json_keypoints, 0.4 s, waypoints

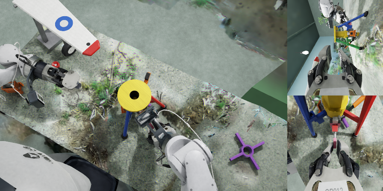R 376 -136 60, 29 61 -74, 91 -41 2, 9. L 360 133 163, 11 -99 0, 0 0 -100, 21. Camera 176 -213 956, 30 17 -94, 48 -88 0
{"right": {"points": [340.3, -209.0, 148.3, 362.2, -130.1, 59.4, 388.9, -142.1, 60.1]}, "left": {"points": [346.8, 252.3, 162.5, 359.6, 132.9, 142.3, 359.7, 133.1, 183.7]}}

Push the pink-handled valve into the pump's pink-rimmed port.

{"right": {"points": [345.5, -194.4, 159.8, 367.3, -121.1, 66.4, 391.2, -131.8, 67.3]}, "left": {"points": [346.9, 252.3, 162.5, 359.7, 132.9, 142.0, 359.7, 133.1, 184.0]}}
